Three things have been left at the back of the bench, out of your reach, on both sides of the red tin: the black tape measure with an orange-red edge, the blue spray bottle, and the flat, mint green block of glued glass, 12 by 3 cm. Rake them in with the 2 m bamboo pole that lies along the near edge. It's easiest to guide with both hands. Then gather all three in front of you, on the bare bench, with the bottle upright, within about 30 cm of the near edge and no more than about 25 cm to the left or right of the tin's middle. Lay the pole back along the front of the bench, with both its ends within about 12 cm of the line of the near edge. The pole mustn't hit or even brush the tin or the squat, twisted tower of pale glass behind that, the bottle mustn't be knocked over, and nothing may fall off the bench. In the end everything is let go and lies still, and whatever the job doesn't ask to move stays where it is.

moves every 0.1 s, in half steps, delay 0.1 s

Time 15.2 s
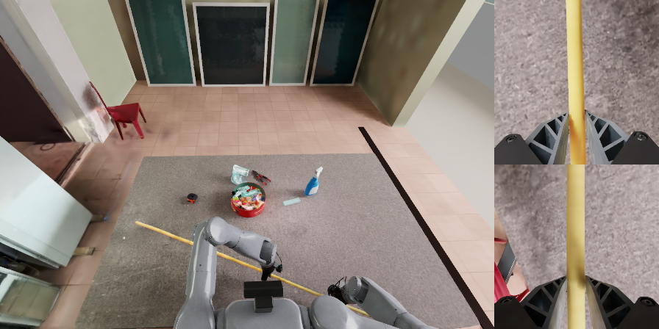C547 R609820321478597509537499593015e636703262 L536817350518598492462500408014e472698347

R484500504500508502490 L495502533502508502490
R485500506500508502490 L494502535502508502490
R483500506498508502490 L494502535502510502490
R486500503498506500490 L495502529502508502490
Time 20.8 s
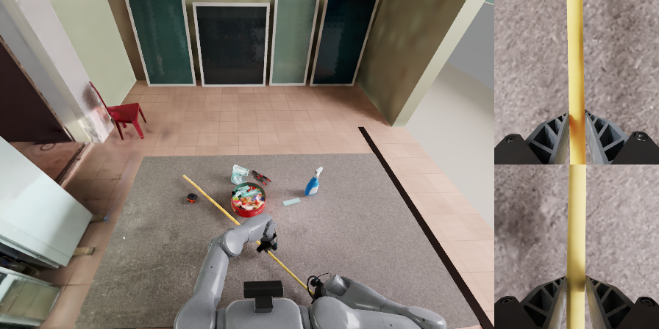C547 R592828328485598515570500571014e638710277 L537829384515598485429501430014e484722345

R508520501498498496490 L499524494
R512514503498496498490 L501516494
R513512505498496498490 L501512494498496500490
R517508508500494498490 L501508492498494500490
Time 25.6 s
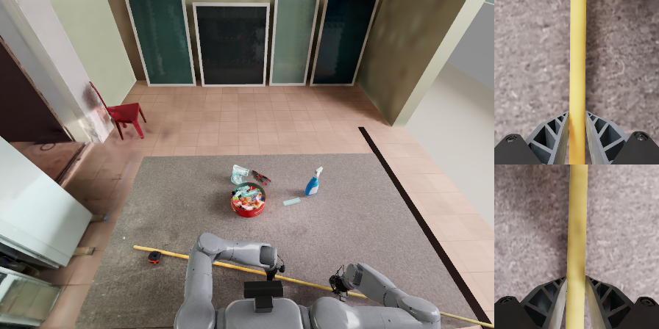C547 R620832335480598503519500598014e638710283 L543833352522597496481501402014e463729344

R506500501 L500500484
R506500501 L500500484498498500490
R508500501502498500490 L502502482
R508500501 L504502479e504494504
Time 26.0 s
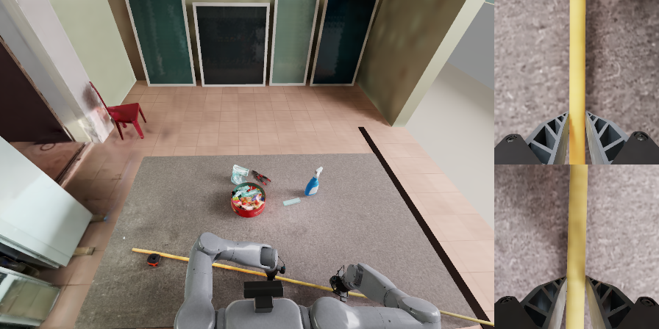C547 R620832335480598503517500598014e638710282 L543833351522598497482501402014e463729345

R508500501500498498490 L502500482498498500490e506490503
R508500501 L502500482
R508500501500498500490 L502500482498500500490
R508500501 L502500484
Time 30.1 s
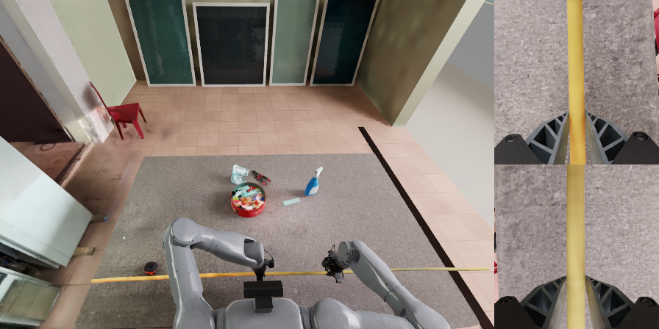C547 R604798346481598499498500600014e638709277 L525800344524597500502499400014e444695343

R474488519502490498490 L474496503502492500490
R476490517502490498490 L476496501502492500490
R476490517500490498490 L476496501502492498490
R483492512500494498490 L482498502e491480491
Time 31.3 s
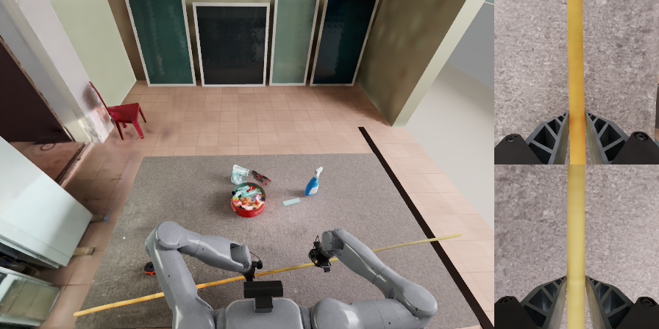C547 R590795356486599497482500598014e637708294 L513800342528596504516499401014e433691336

R478496516502492498490 L480500500502492498490
R474496517502492498490 L478502500502490498490
R476496519500492498490 L478502500502492498490
R476496519500492498490 L480502500502492498490
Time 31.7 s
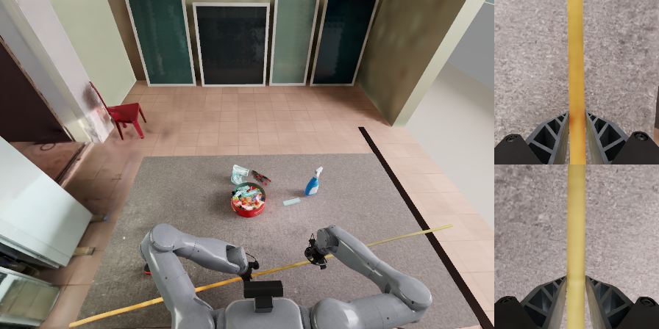C547 R586794358487599497478500598014e636708298 L510800341529596506521500402014e429691334

R474496517502492496490 L478502500502492498490
R477496514502492498490 L482502500500492500490
R477496514502492498490 L482502500500492500490
R476496517500492498490 L480502500502492498490
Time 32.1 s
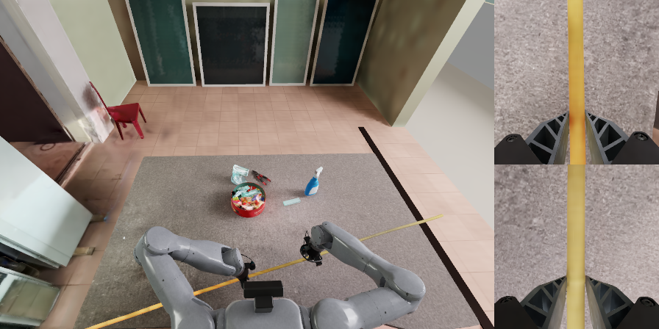C547 R582793361489599497473500596014e634708304 L506801340529595507526499403014e425692331

R474496517500492498490 L480502500502492498490
R476496517502492498490 L480502500502492498490
R476496517502492498490 L480504500502492498490
R474496517502492496490 L480502500502492500490
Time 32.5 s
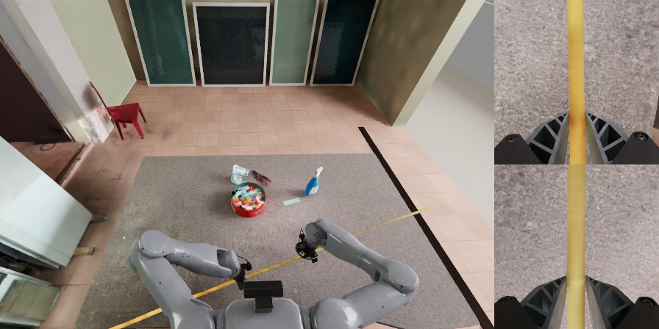C547 R577793364490599497468500595014e632708310 L503801340531595509531499405014e421693328

R477496514500492496490 L482502500502492500490
R477496514500492498490 L482502500502492498490e473514477
R476496517502492498490 L482502500502492498490e473516475
R473496515502492498490 L480504500502492500490
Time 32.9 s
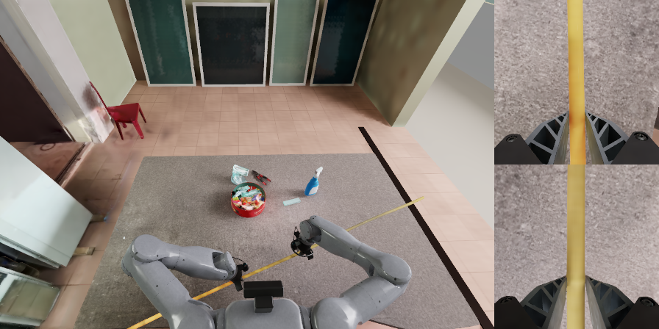C547 R572792367492600497464500593014e629707316 L499802339531594512536500407014e417694324

R473496515502492498490 L480504500502492500490
R473496515502492498490e479484530 L482502500502492498490
R474494517502492498490e477482533 L482502500502492498490
R476494517502490498490 L482502500500492498490
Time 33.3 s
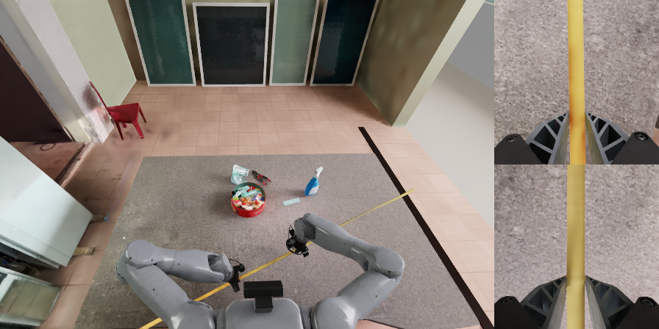C547 R567792370493600497459499591014e625706321 L496802338532594514540500408014e413696320

R475496515500492498490 L482502500500492498490
R475496513500492498490 L482504500502492500490
R473496515502492498490 L482504500502492500490
R473496515502492498490 L482502500502492498490e479514470
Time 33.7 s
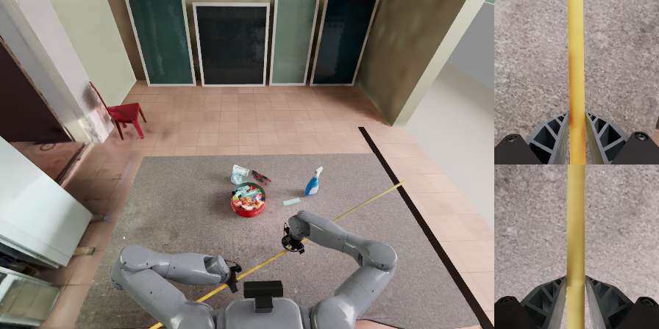C547 R562791373494600498454499589014e621705326 L493803338532593516545500411014e410697315

R473496515502492496490 L482502500502492498490e479514468
R473496513500492496490 L484504498502492498490
R473496515502492498490 L482504500502492500490
R485498510 L488502501
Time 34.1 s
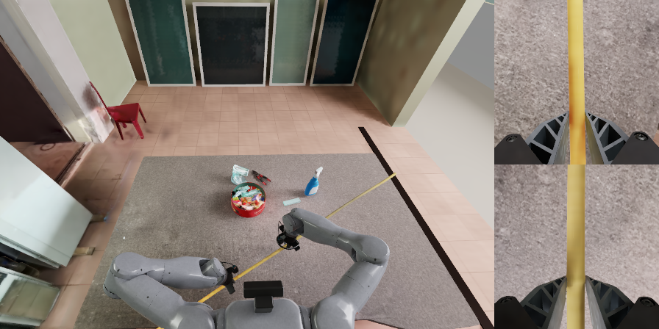C547 R556790377496600498449500586014e617704332 L489803337533593519550500413014e406699310

R485498508500494498490e482482516 L488502501500494500490
R477498512500492498490e474480521 L484502500502494498490
R473494515502492498490 L482502502502492498490
R475496513502492498490 L484502500502492500490
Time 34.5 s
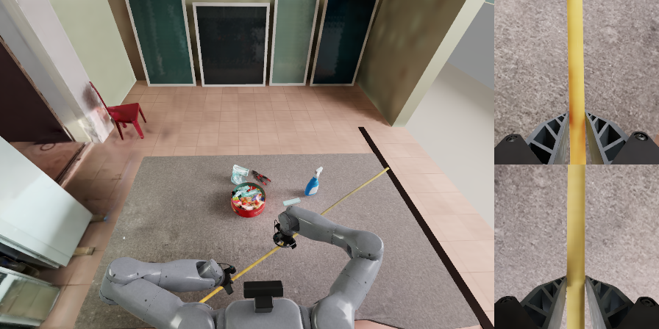C547 R553790378497600498446500584014e613702335 L487804337533592520552500415014e404700306

R475498513502492498490 L484502500502492500490
R473496513502492498490 L484502500502492498490
R473498513502492498490 L484504500502492498490
R485500508 L488502501
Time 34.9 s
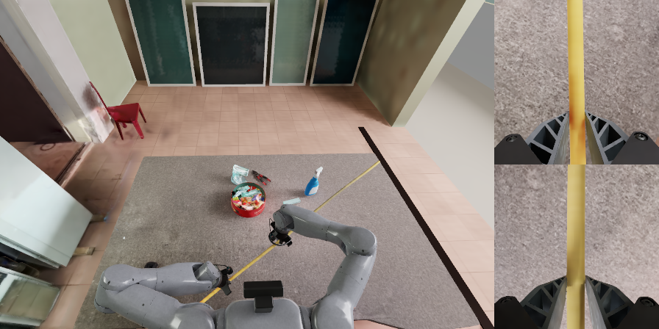C547 R547789381498600499442499582014e608701338 L484804337533592522557500418014e402701301

R485500508500494498490 L490502501500494500490
R479498512500494498490e472486517 L486502501500494500490
R473500513502492498490e468484517 L484504500502492500490e489516467
R473498513502492496490 L484504502502492500490e488518465
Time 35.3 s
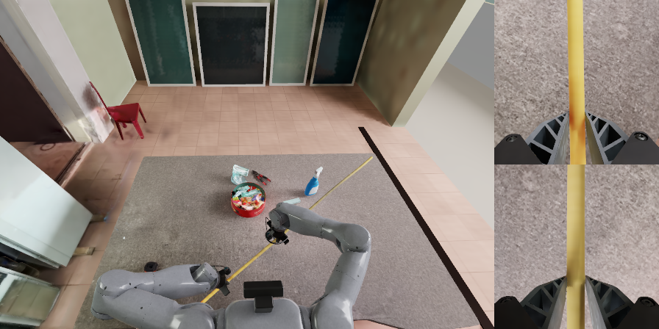C547 R543789384499600500439499579014e603700341 L481805337532591524560500420014e400703296

R475498511502492496490 L484504500500492498490
R475500513502492498490 L484504502502492498490
R481500510500494500490 L486502501502494500490
R481500510500494498490 L486502501500494500490
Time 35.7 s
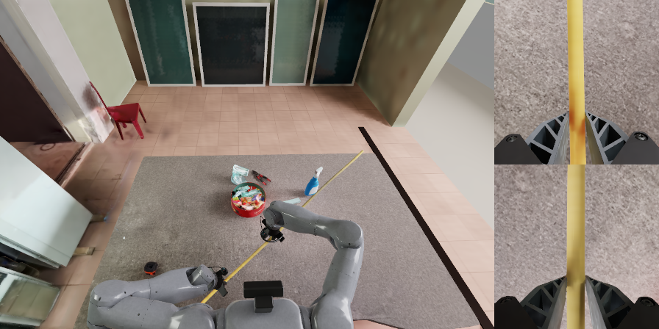C547 R538789386500600500436499576014e598699344 L479806336532591526563500423014e399705290

R477502510502492498490 L486504499500492500490
R473502511502492498490 L484506500502492500490
R473502511500492498490 L482506500502492500490
R473502511500492498490 L484506502500492500490
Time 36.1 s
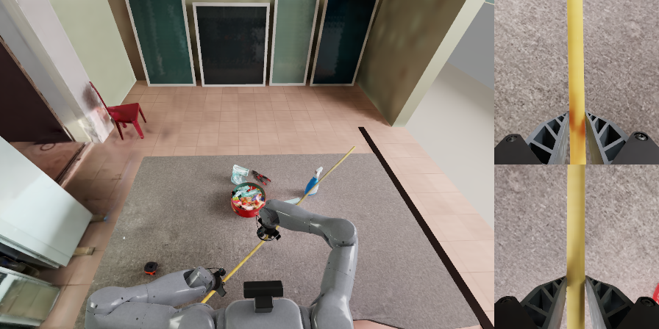C547 R533789388500600501432500573014e593699346 L477806336532591528567500426014e398707286

R477504510502494498490e471490509 L484504502500492500490
R477504510502494500490e471490509 L484506502502492502490
R477502510502492498490 L486506501502492500490
R475502511500492498490 L486506501500494500490
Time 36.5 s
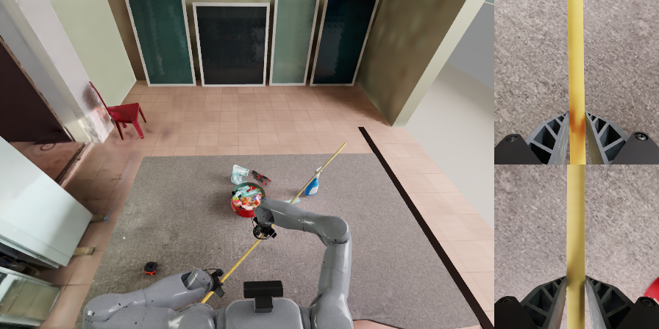C547 R527789391501600502429499570014e587699349 L474807336530590530571500429014e398709281

R475504511500492498490 L484506500500492500490
R473506509500492498490 L482506500500492500490
R481504506 L486504501500494500490
R481504508500494500490 L486504501502494500490
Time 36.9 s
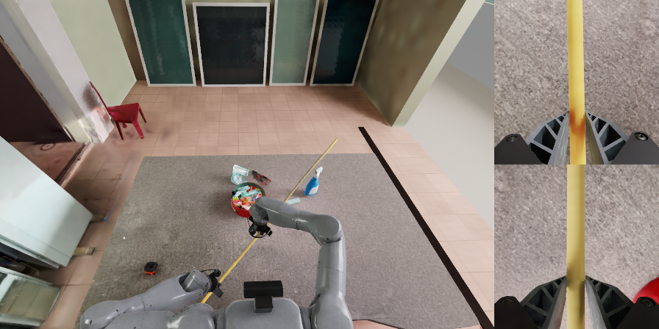C547 R523790393501600502426500567014e582700350 L472808336529590531574499432014e398710277

R479502508500494500490 L486504501502494500490
R479504508502494498490 L486506501500492500490
R479504508502494498490e470494503 L486506501500494502490
R481504506500494498490e472492503 L488506501500494502490
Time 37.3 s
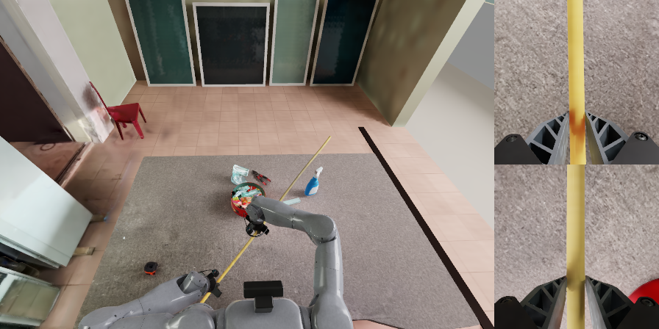C547 R518791395501600502423499564014e577700351 L469809336528590533576500435014e398712273

R485500506500494498490 L490504501
R486500505 L490504501500496500490
R490502503 L492504501
R492502501500496500490 L490504501500496500490
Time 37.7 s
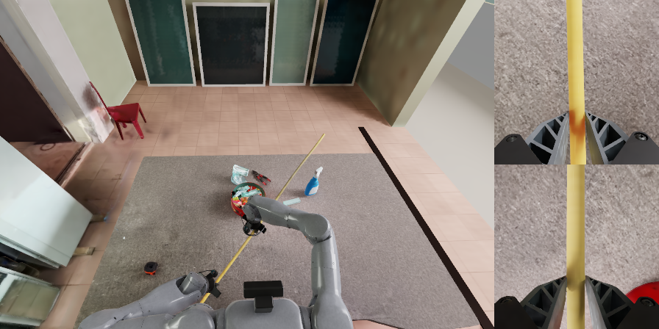C547 R516791396501600502422500562014e573700351 L468810336528590533578500437014e398712272

R490502503 L492502501
R490502503 L490502503502496500490
R492502503502498498490 L490502503
R492502503 L492502503500496502490e500498500
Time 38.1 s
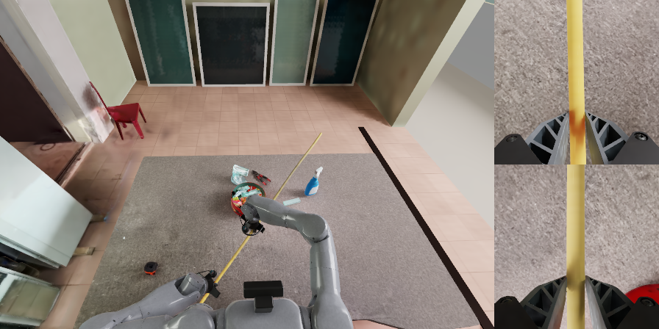C547 R513791396501600503421499561014e571701352 L467810335527590534579499438014e398713270

R492502503500496498490 L494502503e498496504
R494502503 L494502503
R494502503 L494502503502498500490
R494502503500496500490e486490499 L492502503
